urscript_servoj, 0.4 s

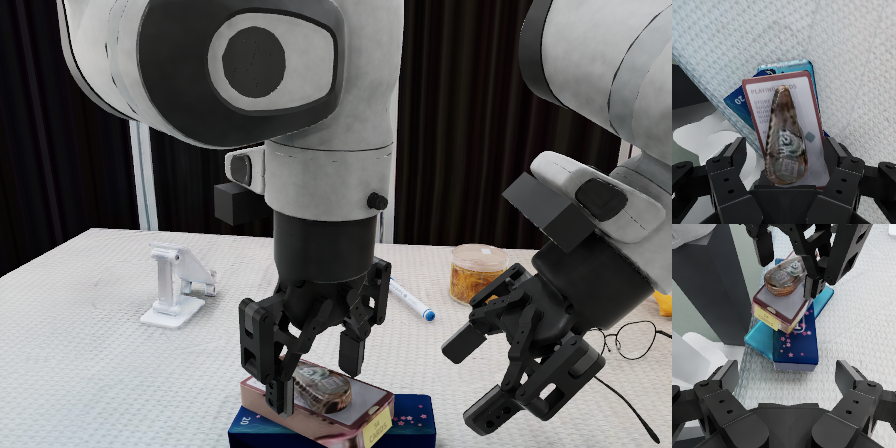R joints -6 -8 18 -169 76 135 162, 263 -88 79, -7 66 -75, 99 11 0, 85. L joints -25 -11 -20 -168 1 157 -141, 252 32 80, 4 6 -100, 78 -62 -1, 68. Camera -101 -28 333, 94 12 -31, 13 -99 0
servoj([-0.1111, -0.1469, 0.3156, -2.9532, 1.3291, 2.3479, 2.8334]) # right
rq_move(0) # right
servoj([-0.4328, -0.1906, -0.3421, -2.9303, 0.0103, 2.7405, -2.4553]) # left
rq_move(51) # left

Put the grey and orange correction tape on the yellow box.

servoj([-0.4710, -0.3036, -0.3088, -2.9318, -0.0443, 2.6403, -2.4027]) # left
